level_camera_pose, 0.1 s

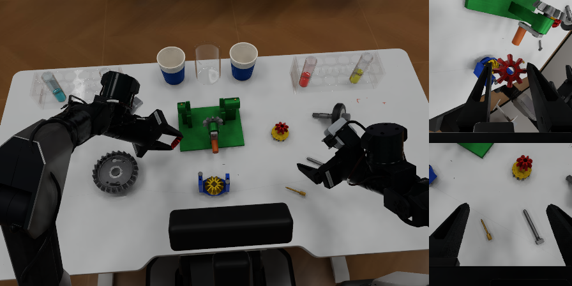R 215 679 332, -48 64 60, 78 0 63, 85. L -103 709 385, 68 72 13, 62 -66 42, 35. Camera 819, -1 88 47, 100 1 0
R554670333452564560578500563085 L474677346568572513562434542035

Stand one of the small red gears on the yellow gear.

R554670333452564560578500563087 L484674339571570510544446572000
